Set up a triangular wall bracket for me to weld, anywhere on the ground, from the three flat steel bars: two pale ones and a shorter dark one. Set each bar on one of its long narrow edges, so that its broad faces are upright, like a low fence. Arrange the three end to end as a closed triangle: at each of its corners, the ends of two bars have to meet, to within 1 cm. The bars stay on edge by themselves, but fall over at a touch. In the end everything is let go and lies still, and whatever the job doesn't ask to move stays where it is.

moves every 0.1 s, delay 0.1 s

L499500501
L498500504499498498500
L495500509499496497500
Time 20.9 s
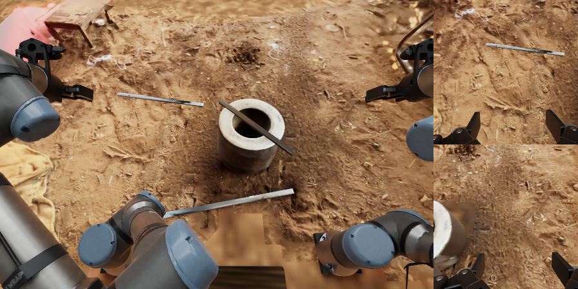C558 R624630372502588548600498499088 L394625372497586551600503501088

L492500516498494494500
L489500523497491492500
L486502531496489490500
L483504539494486489500
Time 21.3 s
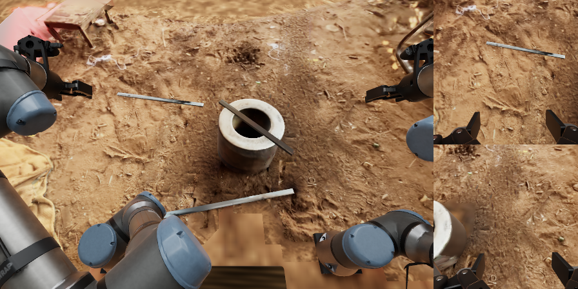C558 R624630372502588548600498499088 L392625375499587549600498506088

L481508548493484487500
L480512556492482486500
L481518565490479485500
L483525573489477485500
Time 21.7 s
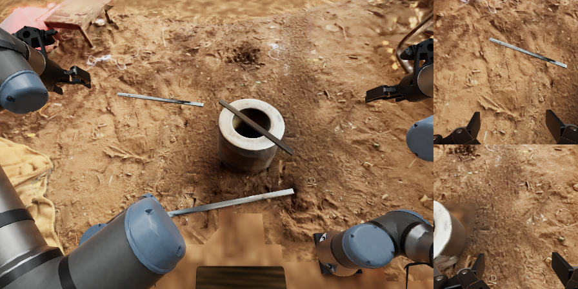C558 R624630372502588548600498499088 L388627386502590544598489519088

L485533580488475485500
L489542587487474486500
L494551592487473487500
L500561596486472488500
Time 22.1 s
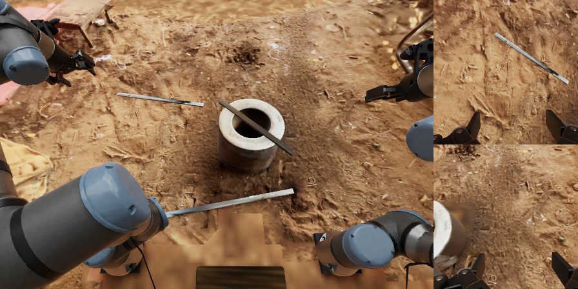C558 R624630372502588548600498499088 L385634405505594535590480540088

L507570598486471489500
L515579599485470491500
L514564576489477493500
L520570574488477495500
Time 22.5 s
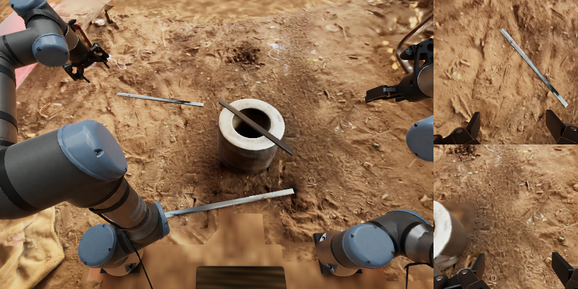C558 R624630372502588548600498499088 L386650428507597525575479562088

L526577573488477496500
L533589576487475497500
L540599577487474498500
L533579559490480499500
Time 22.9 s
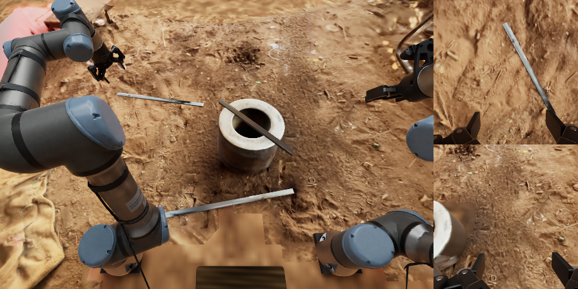C558 R624630372502588548600498499088 L392668445507599516561483578088

L537583555491480500500
L541586551491480501500
L546593549491479501500
L549597547491479502500
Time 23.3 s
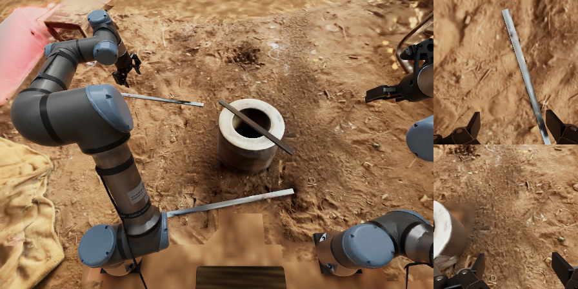C558 R624630372502588548600498499088 L402689459505600508546491588088

L550596541491479503500
L548591534492481503500
L544583528493483503500
L538571521495486503500
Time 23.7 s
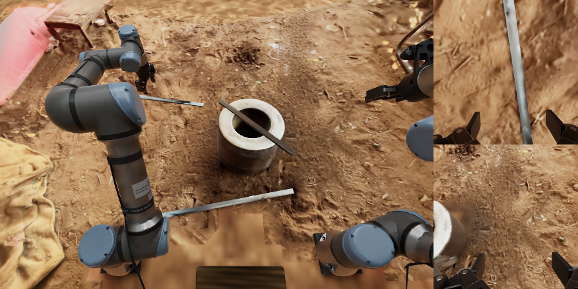C558 R624630372502588548600498499088 L414711469502600501530498595088

L531558516496489503500
L523542511497492502500
L515527507498495502500
L509515504
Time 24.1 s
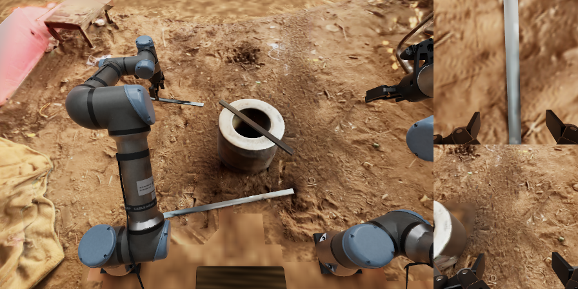C558 R624630372502588548600498499088 L422726473500600497520503598088

L505508502
L503504501
L502502501
hold
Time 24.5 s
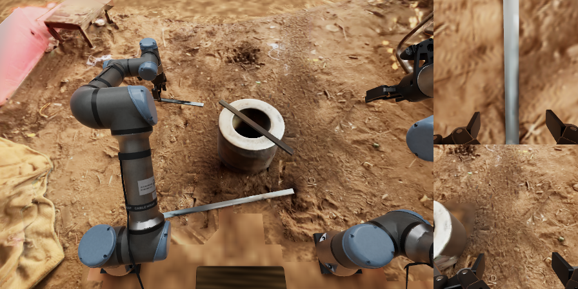C558 R624630372502588548600498499088 L423729473499600496518504598088

hold
hold
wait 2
R500500500500500500460 L500500500500500499460
R500500500500500500460 L500501499500500499460
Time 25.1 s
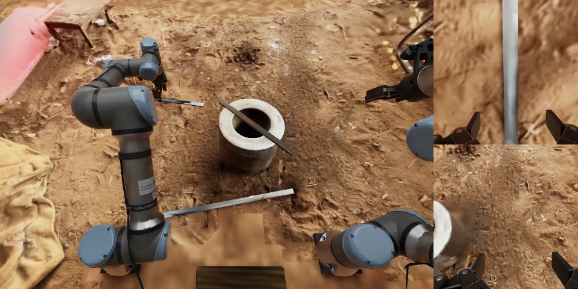C558 R624630372502588548600498499088 L424729473499600496518504598088

R500500500500500500460 L501501499500500499460
L501502499
R500500500500500500468 L501503498500500500460
R500500500500500500485 L501503498500500500472
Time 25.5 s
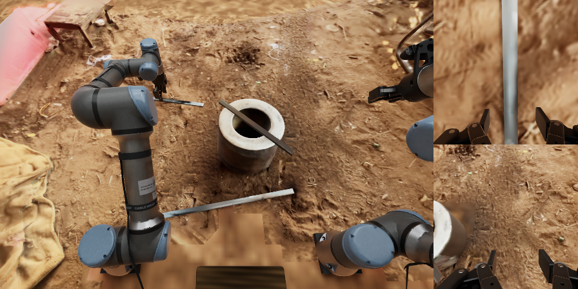C558 R624630372502588548600498499053 L424729474499600497519503598058

L501504499500500500487
L500503499500500500490
L500503499500500500492
L500504499
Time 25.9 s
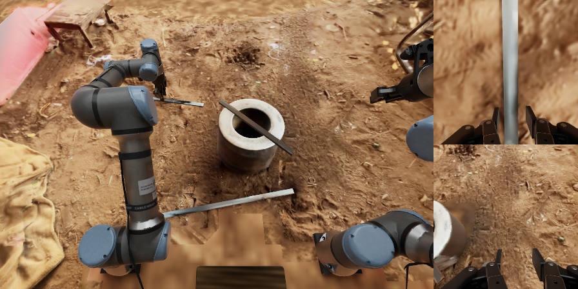C558 R624630372502588548600498499044 L424730473499600497519503598040

L500505499
L500505499
L500505499
L500505498
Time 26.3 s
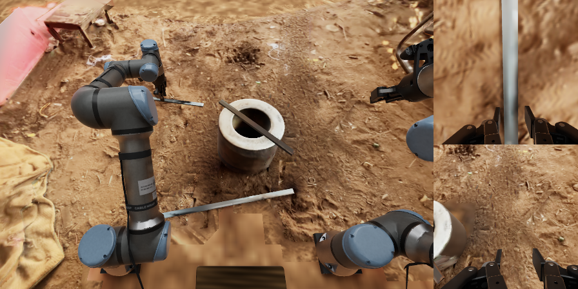C558 R624630372502588548600498499044 L424730473499600497519503598037

L500506498
L500506498
L500506499
L500506499
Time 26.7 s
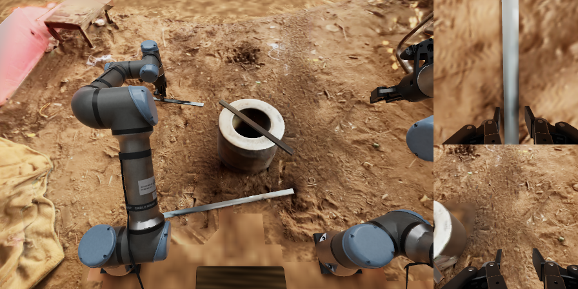C558 R624630372502588548600498499044 L424731473499600497519503598037

L500506499
L500506499
L500506499
L500505499
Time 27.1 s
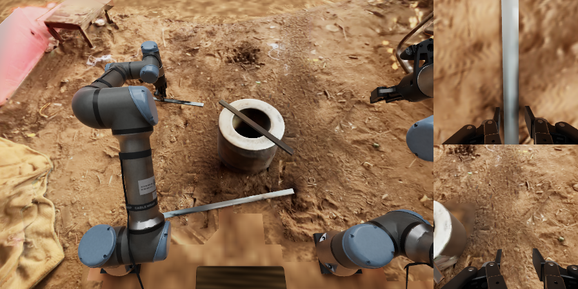C558 R624630372502588548600498499044 L424732473499600497519503598037

L500504498
L500504498
L500504498
L500503499
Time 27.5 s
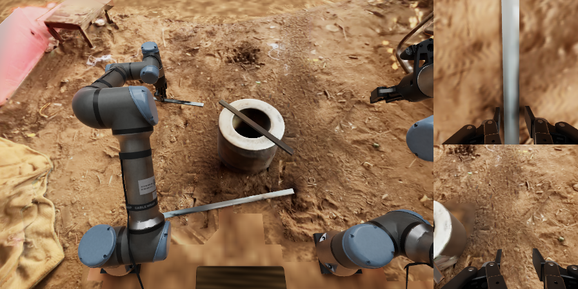C558 R624630372502588548600498499044 L424733473499600497519503598037

L500503499
L500503500
L500502500
L500502500
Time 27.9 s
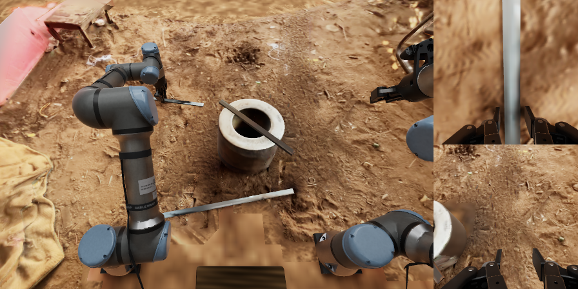C558 R624630372502588548600498499044 L424734473499600497519503598037

L500502500
L500502500
L500500500
hold
L500499500
L500498499
L500497499
L500497499
L500498499
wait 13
L500499500
hold
hold
hold
hold
hold
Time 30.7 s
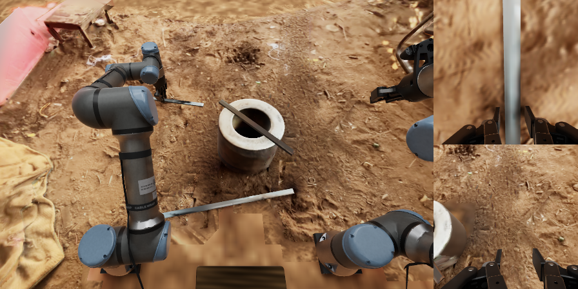C558 R624630372502588548600498499044 L424733473499600497519503598037

hold
L500500500500500500463
L500500500500500500463
L500500500500500500463
hold
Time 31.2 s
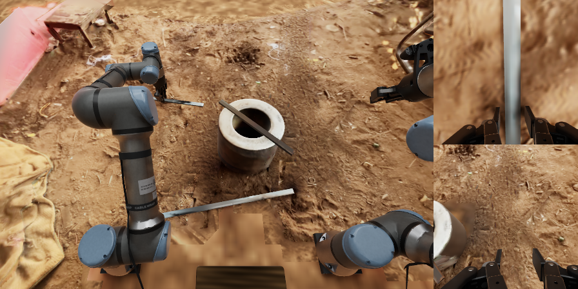C558 R624630372502588548600498499044 L424733473499600497519503598034

L500500500500500500470
L500500500500500500480
L500500501500500500480
L500500501500500500480
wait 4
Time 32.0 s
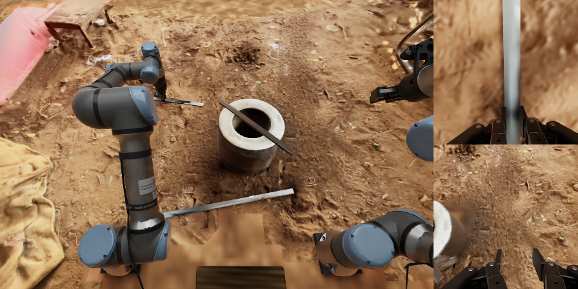C558 R624630372502588548600498499044 L424733473499600497519503598021

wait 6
L500496499
L500492499
L500481498501501499490
L500471496502503499490
L501461491504507497490
L501456485505510495490
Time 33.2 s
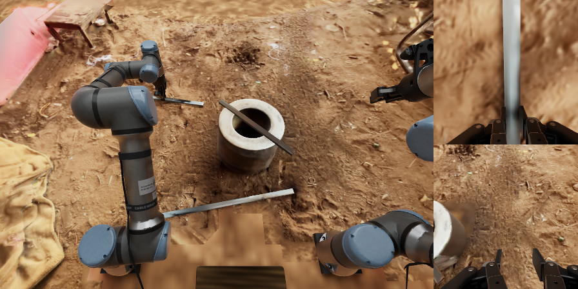C558 R624630372502588548600498499044 L424731473500600497519503598021

L502456478507515492490
L502457473509519490490
L503459468510523489490
L503461466511525488490
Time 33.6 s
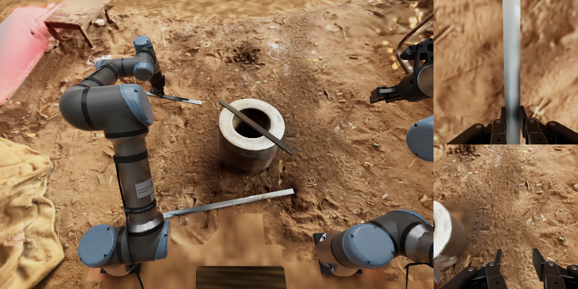C558 R624630372502588548600498499044 L424721468506600501530497595021

L504462464512526487490
L504463463512526487490
L504464463513526487490
L504464463513526487490
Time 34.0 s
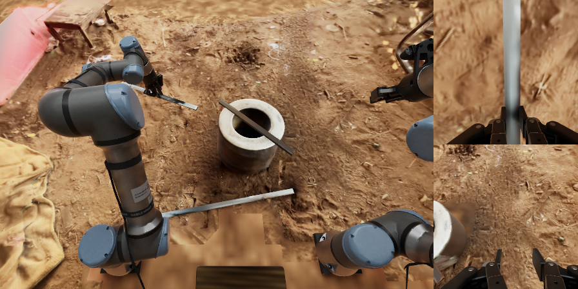C558 R624630372502588548600498499044 L425712460518598507549485586021

L504464463513526487490
L504464463513526487490
L504464462512526486490
L505464462512526486490
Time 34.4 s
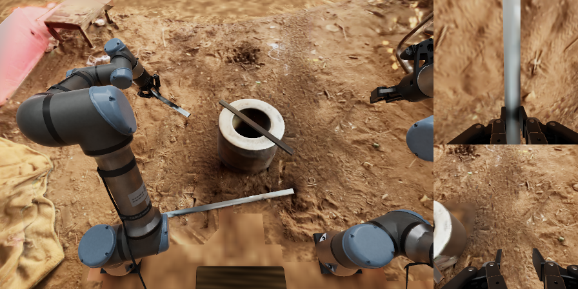C558 R624630372502588548600498499044 L426705452529595511562472573021

L505464461512526486490
L505464462512526487490
L505464462512527487490
L504464462513527487490
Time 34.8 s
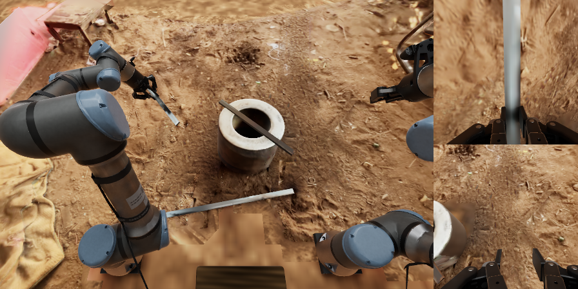C558 R624630372502588548600498499044 L426695442544589512573457553021

L504464461513526486490
L504463461513526486490
L504463461512526486490
L505463461512526486490
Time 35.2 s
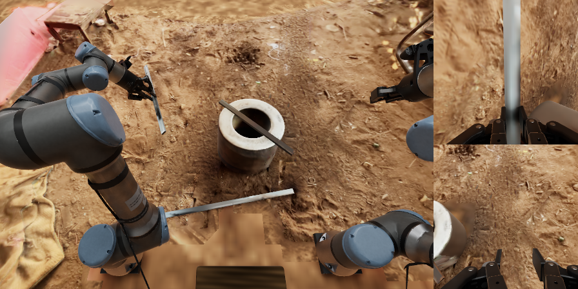C558 R624630372502588548600498499044 L427687432557582509577444531021

L504466464511524487490
L504467467511523488490
L503473474509518491490
L502478479507514493490
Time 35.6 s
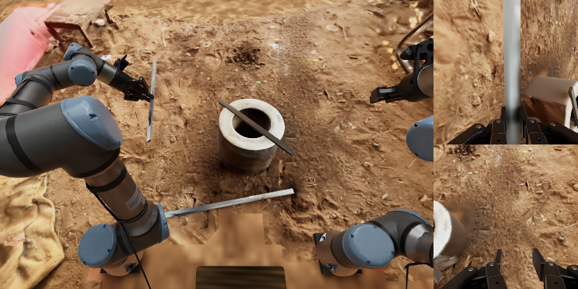C558 R624630372502588548600498499044 L428679423567574502574433510021

L501485486505509495490
L501490492503505497490
L500494496502503498490
L500496498
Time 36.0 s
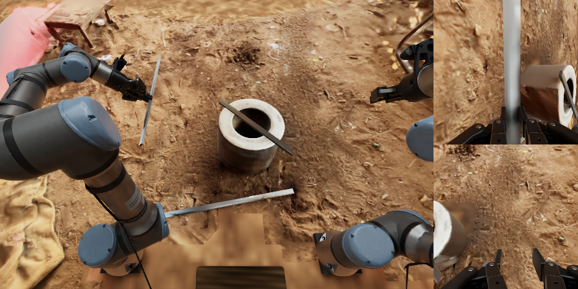C558 R624630372502588548600498499044 L428676419570571499571430500021

L500497499
L500498500
L500498500
hold
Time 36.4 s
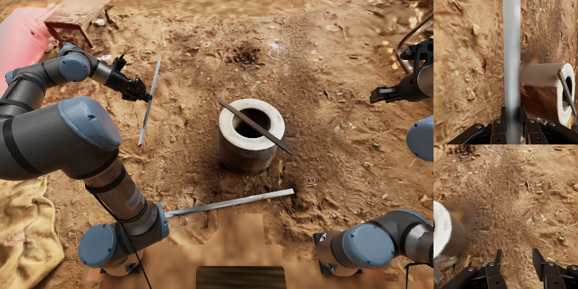C558 R624630372502588548600498499044 L428675419571570499570429499021

hold
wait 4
R496499503
R486495512500500503500
R470490526500499506500
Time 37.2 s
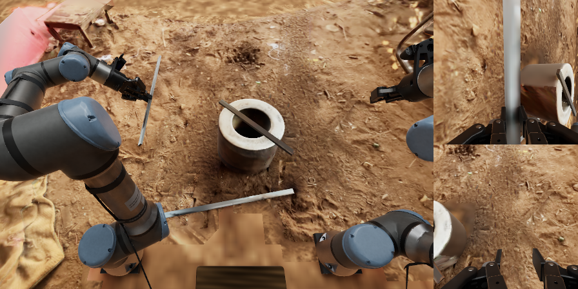C558 R624630372502588548600498499044 L428675419571570499570429499021

R448483543499498509500
R424479560499497513500
R399477576498497517500
R415482563498497514500
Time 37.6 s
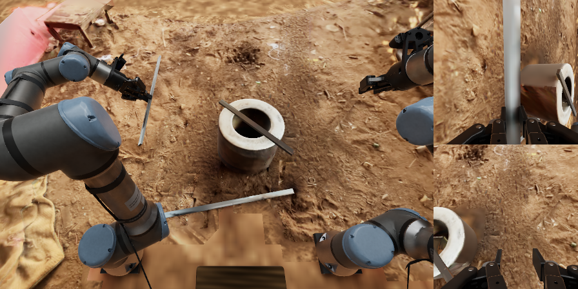C558 R614627382495588548600505501044 L428675419571570499570429499021

R396484571497497516500
R376488577495496518500
R397491563496497515500
R371496570494496517500
